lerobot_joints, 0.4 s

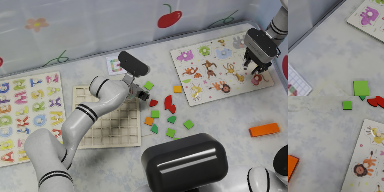R joints 52 68 -119 -34 -90 -92 59, 374 -380 132, -6 16 -98, 94 35 0, 30. L joints -61 -112 122 57 127 56 -177, 432 -32 36, 29 -36 -89, -80 -60 -1, 35. Camera -47 97 1212, 36 -11 -93, -28 -96 0
{"right_j1.pos": 52.3, "right_j2.pos": 67.8, "right_j3.pos": -118.9, "right_j4.pos": -33.6, "right_j5.pos": -90.0, "right_j6.pos": -91.5, "right_j7.pos": 59.5, "right_grip.pos": 47, "left_j1.pos": -61.1, "left_j2.pos": -112.2, "left_j3.pos": 122.1, "left_j4.pos": 56.6, "left_j5.pos": 127.3, "left_j6.pos": 55.5, "left_j7.pos": -177.2, "left_grip.pos": 55}

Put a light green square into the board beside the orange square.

{"right_j1.pos": 52.3, "right_j2.pos": 67.8, "right_j3.pos": -118.9, "right_j4.pos": -33.6, "right_j5.pos": -90.0, "right_j6.pos": -91.5, "right_j7.pos": 59.5, "right_grip.pos": 47, "left_j1.pos": -66.9, "left_j2.pos": -116.2, "left_j3.pos": 120.1, "left_j4.pos": 44.6, "left_j5.pos": 124.3, "left_j6.pos": 51.5, "left_j7.pos": -172.0, "left_grip.pos": 57}
